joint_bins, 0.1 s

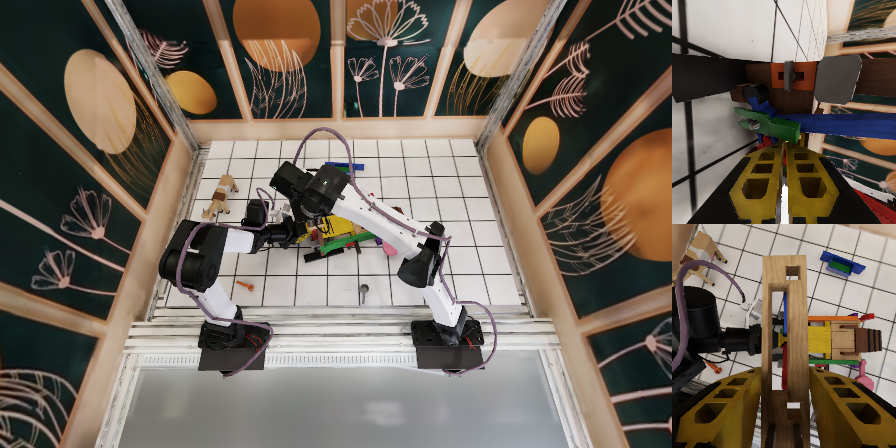R joints 62 122 137 -83 20 40, 276 76 251, 46 14 -88, 30 -96 0, 42. L joints -13 98 34 20 50 -52, 308 101 65, 27 -85 -45, 11 -43 90, 0. Camera -182 3 951, 51 1 -86, -1 -100 -1

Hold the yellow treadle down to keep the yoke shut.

128 128 128 128 128 128 0 128 128 128 128 128 128 0
